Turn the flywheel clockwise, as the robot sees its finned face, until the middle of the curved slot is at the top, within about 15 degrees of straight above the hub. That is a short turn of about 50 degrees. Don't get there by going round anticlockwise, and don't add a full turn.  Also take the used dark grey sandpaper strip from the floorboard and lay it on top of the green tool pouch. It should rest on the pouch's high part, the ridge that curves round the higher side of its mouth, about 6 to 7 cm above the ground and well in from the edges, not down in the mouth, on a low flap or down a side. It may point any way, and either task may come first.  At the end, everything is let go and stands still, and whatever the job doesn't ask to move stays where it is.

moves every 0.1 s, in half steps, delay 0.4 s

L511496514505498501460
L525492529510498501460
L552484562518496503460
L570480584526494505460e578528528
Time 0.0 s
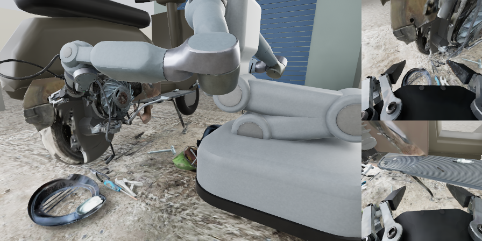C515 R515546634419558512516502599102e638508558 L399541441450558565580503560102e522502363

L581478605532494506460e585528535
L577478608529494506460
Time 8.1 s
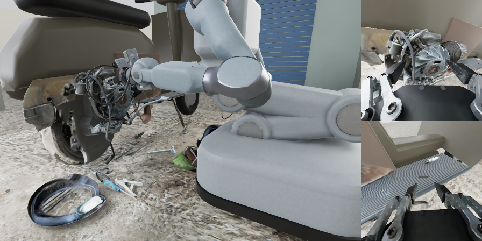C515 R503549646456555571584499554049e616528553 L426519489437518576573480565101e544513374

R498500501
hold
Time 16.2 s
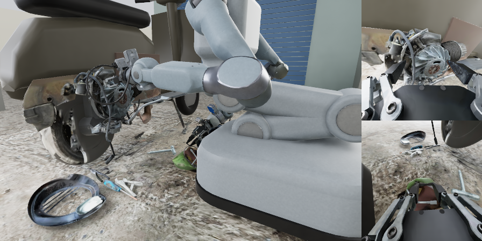C515 R508610518427559464451492587037e637512554 L426519489437518576573480565101e544513374

R488510500
R491504501
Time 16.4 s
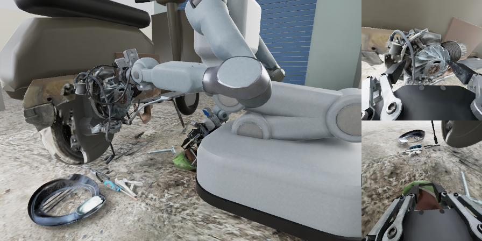C515 R503614517427559465451492587037e632517552 L426519489437518576573480565101e544513374

R493500500
R495496499
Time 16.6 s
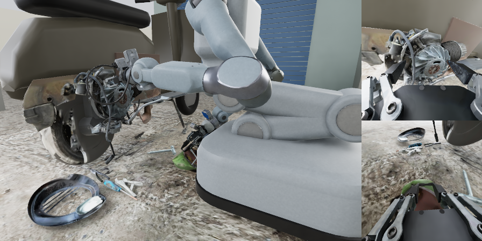C515 R503617517427559465451492587037e631519551 L426519489437518576573480565101e544513374

R495496499
R495496499
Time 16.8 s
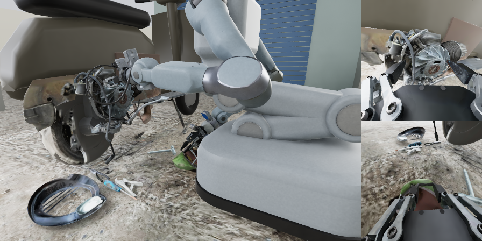C515 R502618517427559465451492587037e630519551 L426519489437518576573480565101e544513374

R495496499
R495496499
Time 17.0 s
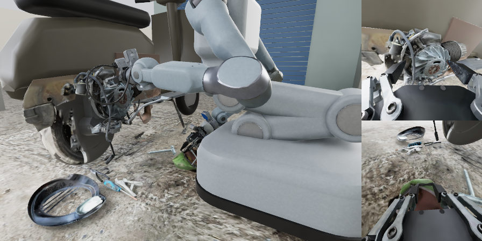C515 R502618517427559465451492587037e630520551 L426519489437518576573480565101e544513374

R496496500
R494496501
R496496500
R497498502
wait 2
R498498501500500500516
R498498501500500500516
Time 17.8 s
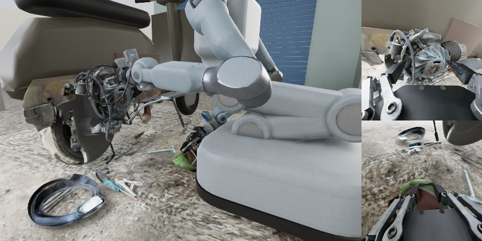C515 R502618516427559464451492587037e630520551 L426519489437518576573480565101e544513374

R498496501500500500513
R498496501
R504486502
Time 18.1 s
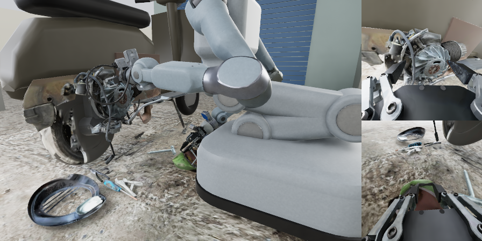C515 R502618516427559464451492587038e630520551 L426519489437518576573480565101e544513374

R510476505
R526450527500500500540
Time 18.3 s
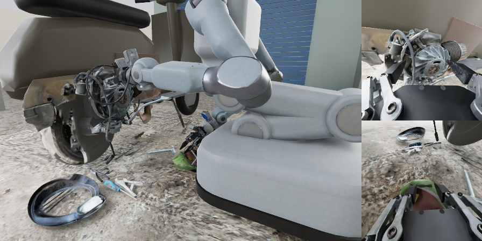C515 R502618516427559464451492587049e630520551 L426519489437518576573480565101e544513374

R539430544500500500540
R541426559501500502539
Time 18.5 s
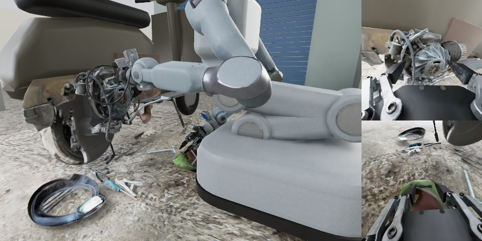C515 R501617516427559464451492587051e630519551 L426519489437518576573480565101e544513374

R538428563501498502521
R529450548502498499509
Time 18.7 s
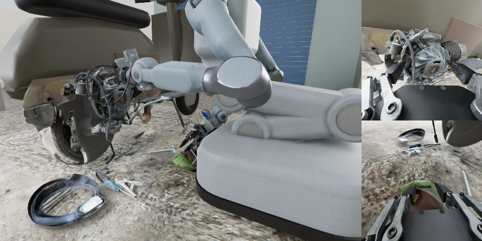C515 R503614517427559464451492587057e632517553 L426519489437518576573480565101e544513374

R519468531
R510484508
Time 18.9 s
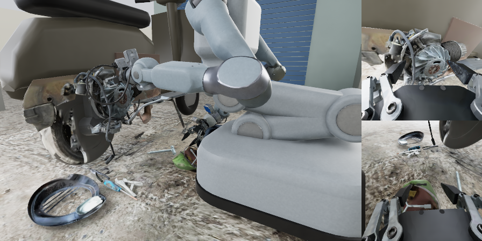C515 R507607523427558465451492587086e636511557 L426519489437518576573480565101e544513374

R505494504
hold
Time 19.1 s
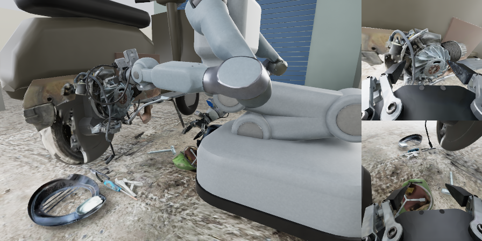C515 R510601529427558464451491587100e639504562 L426519489437518576573480565101e544513374

hold
hold
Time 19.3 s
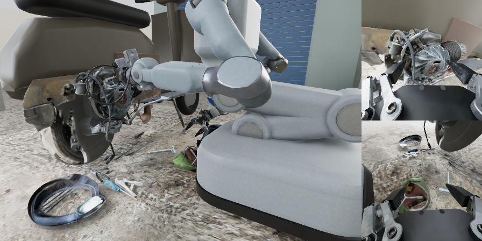C515 R512598531427559464451491587101e640501564 L426519489437518576573480565101e544513374

hold
hold
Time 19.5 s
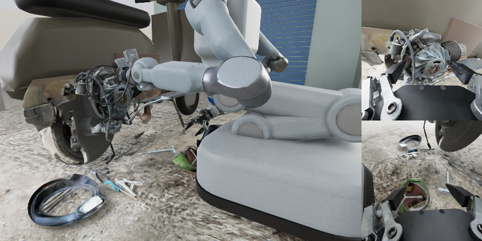C515 R512598532427559464451491586101e641501564 L426519489437518576573480565101e544513374

hold
hold
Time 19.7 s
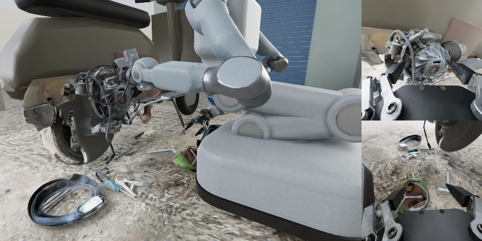C515 R512598532427559464451491586101e641501564 L426519489437518576573480565101e544513374

hold
hold
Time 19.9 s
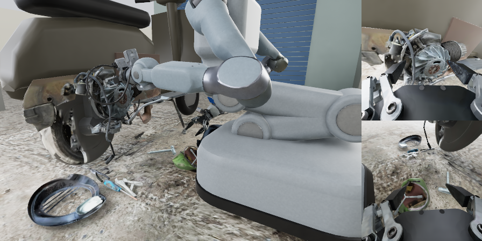C515 R512598532427559464450491586101e641500564 L426519489437518576573480565101e544513374

hold
hold
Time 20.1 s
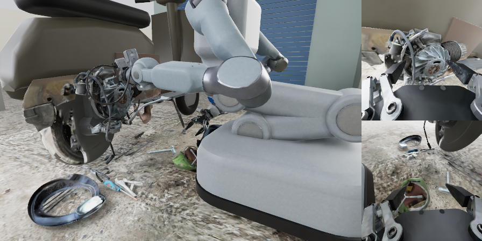C515 R512598532427559464450491586101e641500564 L426519489437518576573480565101e544513374

hold
hold
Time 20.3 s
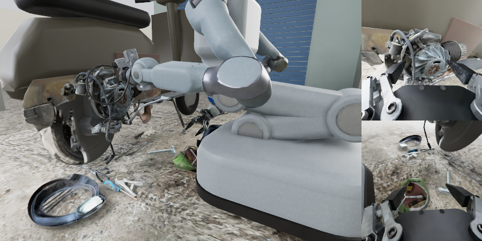C515 R512598532427559464450491586101e641500564 L426519489437518576573480565101e544513374

hold
hold
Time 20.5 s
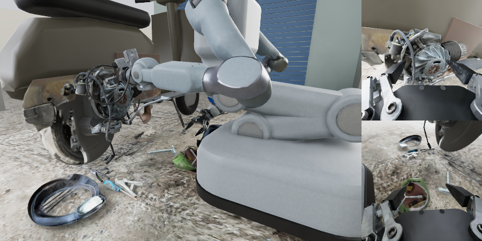C515 R512598532427559464450491586101e641500564 L426519489437518576573480565101e544513374

done
